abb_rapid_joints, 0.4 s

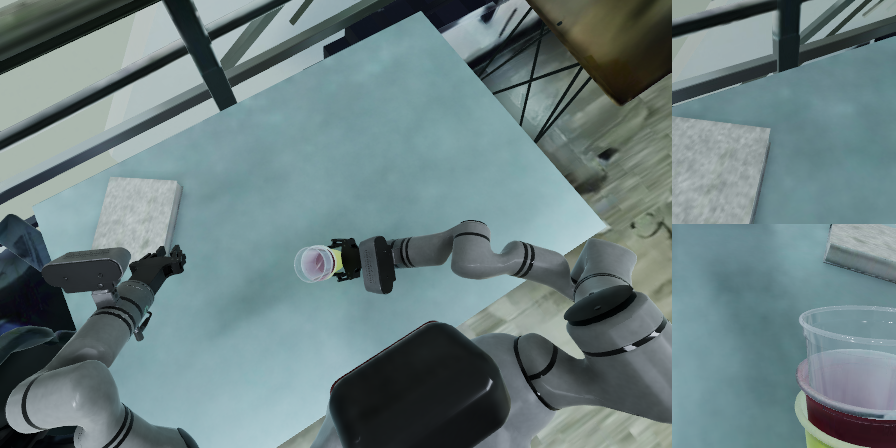R joints 2 98 -124 -116 -138 -50 146, 292 -56 65, 41 58 -70, 90 -37 22, 57. L joints -32 -108 63 108 141 102 -168, 447 218 197, 58 -29 -76, -43 -90 1, 24. Camera 167 14 855, 24 -14 -96, -52 -86 0
T_ROB_R: MoveAbsJ [2.4,97.5,-124.4,-116.4,-138.3,-49.7,146.2], vmax, fine, tool0;
T_ROB_R: g_MoveTo 56.5;
T_ROB_L: MoveAbsJ [-31.6,-108.1,62.5,108.5,141.5,101.9,-167.8], vmax, fine, tool0;
T_ROB_L: g_MoveTo 24.2;

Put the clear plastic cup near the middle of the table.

T_ROB_R: MoveAbsJ [-7.1,98.6,-126.8,-113.8,-136.2,-37.2,141.5], vmax, fine, tool0;
T_ROB_R: g_MoveTo 52.6;
T_ROB_L: MoveAbsJ [-38.0,-108.8,66.9,110.5,142.0,110.0,-173.5], vmax, fine, tool0;
T_ROB_L: g_MoveTo 23.8;
